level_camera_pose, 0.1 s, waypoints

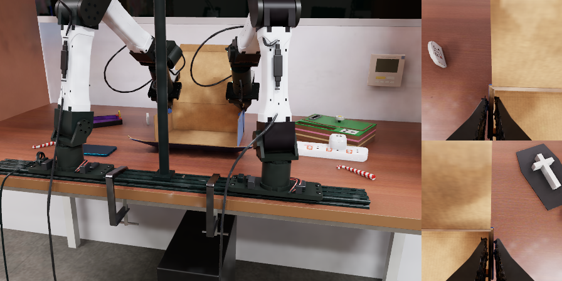R 112 268 1185, 13 78 62, 98 -2 -18, 5. L -140 273 1229, 9 77 63, 98 3 -18, 5. Camera 367, 0 31 95, 100 -1 0
R528567546513578562598498482005 L465568557509577563598503482005

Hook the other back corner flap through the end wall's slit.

R528567546513578562598498482000 L466568559511577563598502481002
